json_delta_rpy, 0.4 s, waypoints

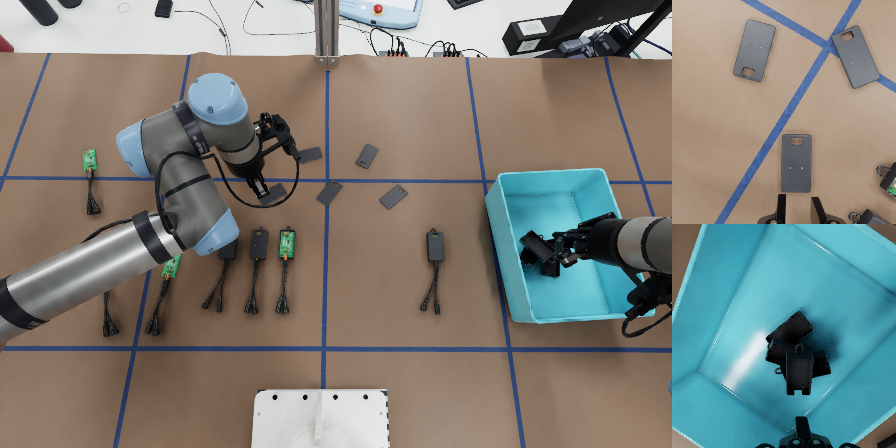R 401 -465 145, 37 3 -93, -57 79 -20, 1. L 550 146 61, 0 0 -100, -87 -50 0, 26. Camera 193 -21 796, 34 -1 -94, -1 -100 1

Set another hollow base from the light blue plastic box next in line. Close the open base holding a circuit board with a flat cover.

{"right": {"position": {"x": -12.5, "y": -15.2, "z": -37.7}, "rotation": {"roll": -0.2, "pitch": 0.3, "yaw": 0.2}, "grip": 0.47}, "left": {"position": {"x": 9.2, "y": -16.8, "z": -25.3}, "rotation": {"roll": 0.1, "pitch": 0.0, "yaw": 0.0}, "grip": 0.51}}
